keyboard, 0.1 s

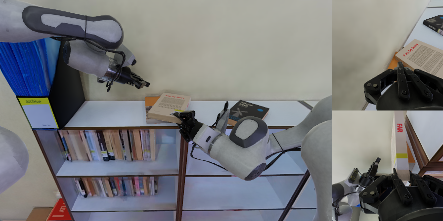R 47 388 613, -58 1 81, 1 100 -1, 28. L -84 305 767, 68 52 52, 50 18 -84, 0. Camera 715, 0 50 87, 100 -1 0

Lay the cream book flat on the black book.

R> d4 r10 s1 x28
